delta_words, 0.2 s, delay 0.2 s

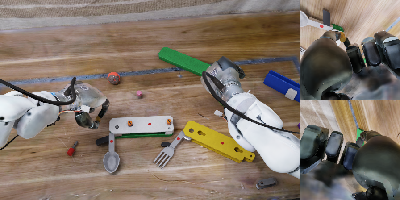R 195 731 556, 36 81 46, 41 30 -86, 0, tips -3 -155 237, -5 -159 236, 5 -144 145, 30 -140 147, 46 -147 132. L -141 788 483, 0 100 1, 26 -1 97, 11, tips -42 154 229, -42 174 228, -22 150 141, 1 149 140, 15 160 128. Camera 881, 0 82 57, 100 0 0

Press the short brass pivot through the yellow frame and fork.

R right 0t500500500i500500500l500500500 L right 70 down 2 away 10 cw 3 close 11t500500500
